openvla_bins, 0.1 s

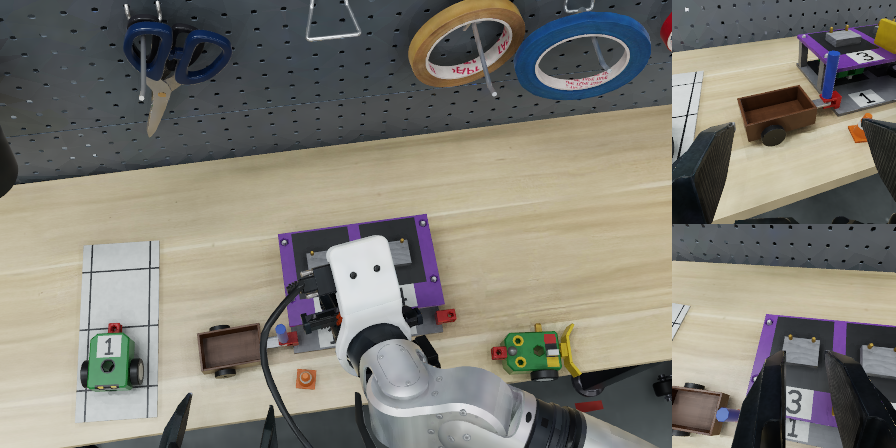R 1 47 693, -31 -50 81, 95 -26 20, 22. L -104 179 712, 14 -83 54, 99 13 -5, 75. Camera 787, 0 -35 -94

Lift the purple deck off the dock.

132 130 129 123 135 131 69 128 128 128 128 128 128 231
